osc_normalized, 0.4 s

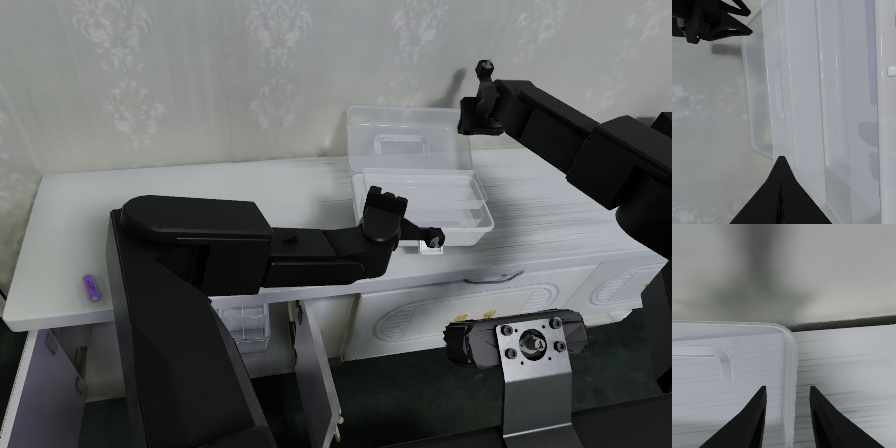R 815 -318 454, 56 -5 -83, -8 -100 1, 33. L 646 -96 437, 87 -45 -21, -19 9 -98, 0. Base. Camera 80 194 1022, 64 -22 -73, -20 -97 12

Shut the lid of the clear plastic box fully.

[0.073, -0.043, -0.100, -0.005, 0.009, -0.030, 0.32, 0.021, -0.016, -0.061, 0.013, -0.006, 0.003, 1.00, 0.000, 0.000, 0.005]
